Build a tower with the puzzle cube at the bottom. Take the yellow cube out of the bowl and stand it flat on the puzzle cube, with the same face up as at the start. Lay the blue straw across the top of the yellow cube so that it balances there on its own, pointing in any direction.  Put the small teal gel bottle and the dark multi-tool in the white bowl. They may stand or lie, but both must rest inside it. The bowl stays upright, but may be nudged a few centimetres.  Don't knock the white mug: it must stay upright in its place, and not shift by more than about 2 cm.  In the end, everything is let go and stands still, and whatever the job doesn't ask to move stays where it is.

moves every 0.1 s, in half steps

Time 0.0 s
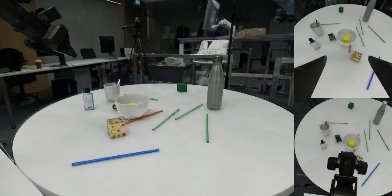C516 R439510396550565557576499434087

R502500504
R511500513
R523498525498500502500
R536498538496500504500
R547504551494500506500
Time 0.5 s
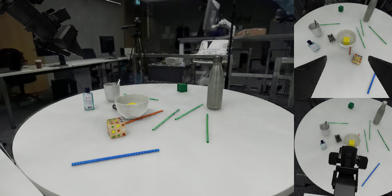C516 R443510401549567556575499434087

R555512561492502506500
R562522569492502508500
R568532574492502508500
R572542576492502508500
R574556578492500508500
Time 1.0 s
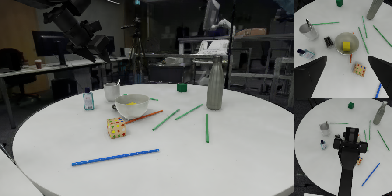C516 R461518420544574550575500434087

R574570576491500511500
R570578570490502509500
R564582563492502508500
R555588557492502508500
R549586549494500508500
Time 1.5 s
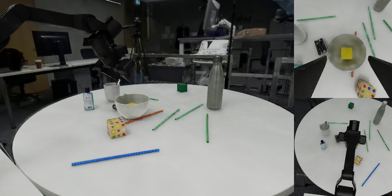C516 R477540436539581543574500433087

R538578538494500506500
R530566528494500504500
R521550519
R513530509498502502500
R504510506
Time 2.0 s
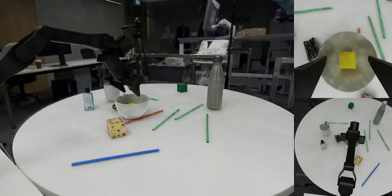C516 R483553441536584540573501432087

hold
hold
hold
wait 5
R500502498500500500480
R502502498500500500480
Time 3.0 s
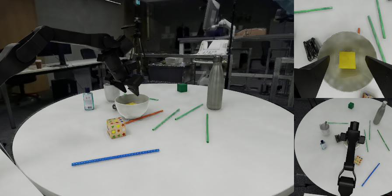C516 R483553441536584540573501432066

R500502500500500500492
R500498502502500500509
hold
hold
hold
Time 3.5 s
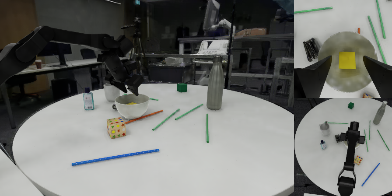C516 R483553441536584540573501432066

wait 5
R504530500496500502500
R506584500488500509500
R504604500487500511500
R500562500492500506500
R500514500
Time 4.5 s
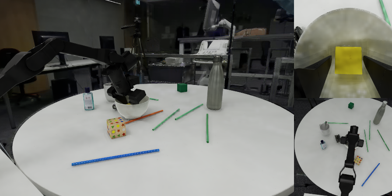C516 R483568441531588535573501432066

R500496502
hold
hold
hold
R502500498500500500460
R502500498500500500460
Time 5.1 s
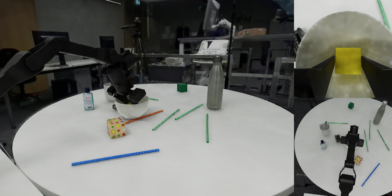C516 R483568441532588535573501432049

R500500500500500500460
R498500500500500500460
R500500500500500500460
R500500500500500500460
hold
R494452494504500498490
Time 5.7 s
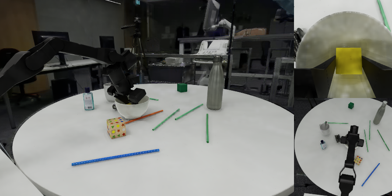C516 R483567440532588535573501432046

R479368477508500494490
R474340471512500491490
R485404483508500494490
R496480494
R500508498
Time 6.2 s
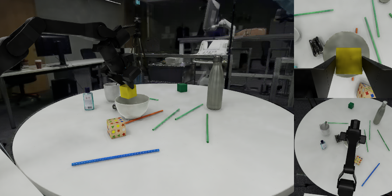C516 R480545437535585539573501432046

hold
hold
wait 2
R500500496
R501498480500506500490
R500500460498514502490
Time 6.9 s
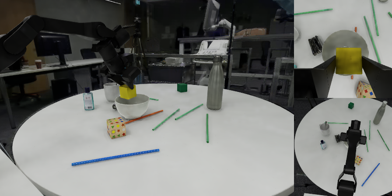C516 R480545435536585538572501430046

R497502442496518504490
R492504428496522504490
R485508417498524504490
R481512411498526504490
R477516409496526504490
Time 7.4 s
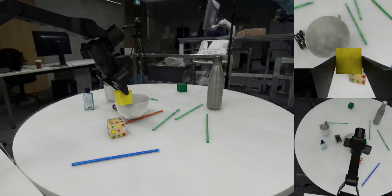C516 R477546415540587528556501417046

R475518415496524502490
R474520427498522502490
R477516443498516502490
R486510465498510502490
R493506486
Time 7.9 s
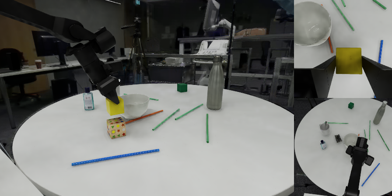C516 R472549400543588520544500410046

hold
hold
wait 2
R500514500
R502542500
R500550500
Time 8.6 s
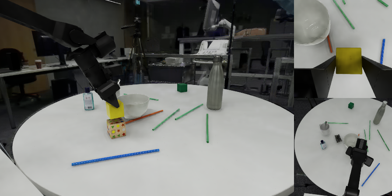C516 R472554400543588520544500410046

R500530500
R500508500
hold
hold
hold
R498500500500498500525
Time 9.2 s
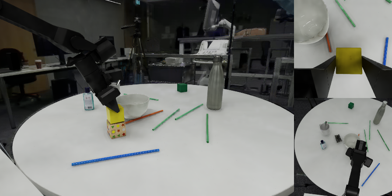C516 R472556400543588520544500410046

R500498500500498500526
R500500500500500500525
R498500500500500500505
hold
hold
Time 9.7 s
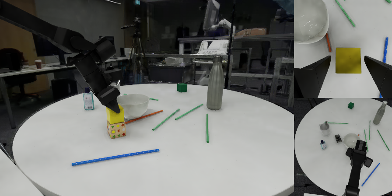C516 R472556400543588520544500410070

hold
R502476502
R502432500
R500422498
R498454498
R498490498
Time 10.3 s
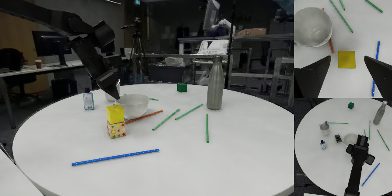C516 R472544400543588521544500410070

hold
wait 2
R500502504
R499504518504496498500
R498506536510490495500
R495510554512482491500
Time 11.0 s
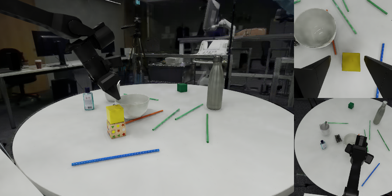C516 R472546405544586526547502412070

R494512570515478489500
R489512583519474487500
R481512591521470487500
R471510598523468485500
R462508602525466485500
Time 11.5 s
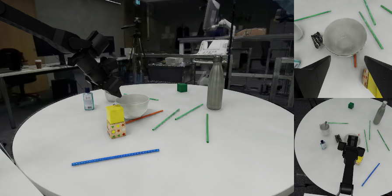C516 R467549427544574551568510427070

R454502603527462482500
R444498601529460480500
R433498596529460478500
R427492588529462478500
R420490577527462480500
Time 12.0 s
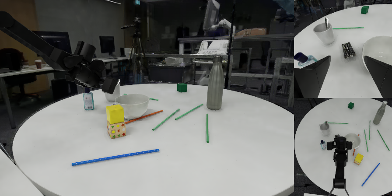C516 R452549452532551580590511457070

R418488567525464481500
R419488555525466481500
R420486545525468481500
R426488534521472483500
R433488526519476485500
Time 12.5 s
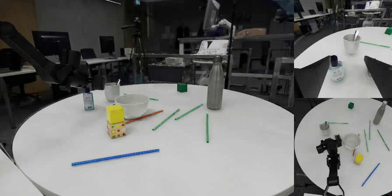C516 R433545464513529595599503485070

R445490517515480489500
R461492510512486491500
R478496505506492496500
R492500502
hold
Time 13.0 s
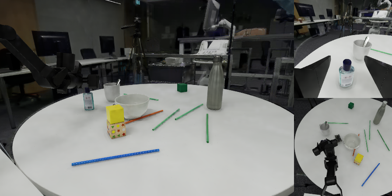C516 R426544467506522597600499494070

hold
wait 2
R503520512
R504570536
R505612550
R502604538
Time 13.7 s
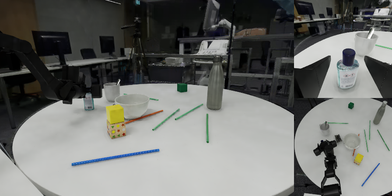C516 R426559473506522597600498495070

R501550516
R500508504
hold
hold
hold
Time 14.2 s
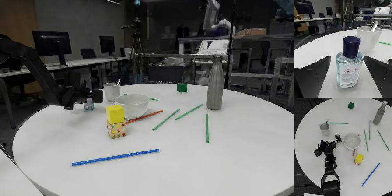C516 R426563474506522597600498495070

R500498502500500498460
R500498500500500498460
R502500500500500500460
R500502500500500500460
R500500500500500500460
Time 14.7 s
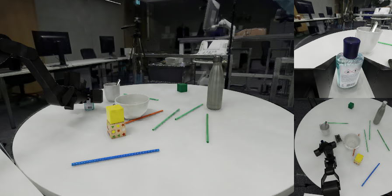C516 R426563474506522597600498495043

R500500500500500500460
R502486500
R502452504
R502408504
R500382500
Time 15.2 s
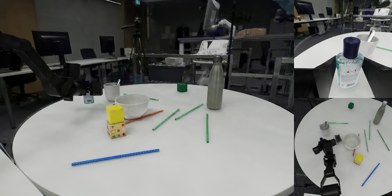C516 R426551475506522597600498495043

R498392492
R496426492
R498468496
R500492498
hold
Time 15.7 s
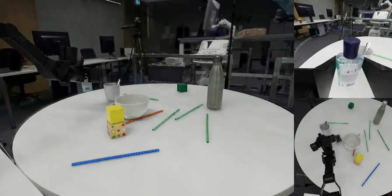C516 R426538474506522597600498494043

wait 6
R504500502
R512502503496504500490
R528502504492508498490
R542504504490510499490
R556502503488512497490
R566504500482514497490
